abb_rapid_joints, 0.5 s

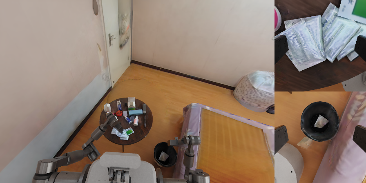R joints 121 -71 -83 -116 23 131 1, 397 -413 636, 27 2 -96, 5 -100 -1, 94. L joints -120 -104 132 -93 -13 112 -10, 519 123 624, 12 -15 -98, -65 -76 4, 94. Camera -114 -56 1858, 69 1 -72, 5 -100 3
T_ROB_R: MoveAbsJ [120.5,-71.4,-82.5,-115.6,22.7,131.3,0.8], vmax, fine, tool0;
T_ROB_R: g_MoveTo 94.0;
T_ROB_L: MoveAbsJ [-120.1,-104.0,132.2,-93.0,-13.0,112.4,-10.2], vmax, fine, tool0;
T_ROB_L: g_MoveTo 94.0;

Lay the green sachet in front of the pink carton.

T_ROB_R: MoveAbsJ [120.6,-71.2,-82.4,-115.5,22.9,131.3,0.6], vmax, fine, tool0;
T_ROB_L: MoveAbsJ [-121.0,-109.6,142.3,-88.6,-13.5,105.5,-7.1], vmax, fine, tool0;
T_ROB_L: g_MoveTo 93.3;
